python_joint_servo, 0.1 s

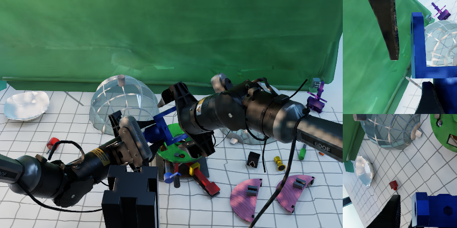R joints 41 88 -70 0 28 88, 338 -10 215, 55 47 -69, -51 -47 -72, 86. L joints -36 91 -33 8 -49 42, 340 30 188, 75 -65 -11, -51 -47 -72, 34. Camera -228 -36 718, 76 5 -64, 6 -100 0
right.servo_j([0.711, 1.535, -1.215, 0.005, 0.494, 1.544])
right.gripper.move(0.086)
left.servo_j([-0.620, 1.594, -0.572, 0.134, -0.855, 0.733])
left.gripper.move(0.034)

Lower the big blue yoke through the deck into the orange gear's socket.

right.servo_j([0.711, 1.535, -1.215, 0.006, 0.492, 1.542])
right.gripper.move(0.082)
left.gripper.move(0.000)
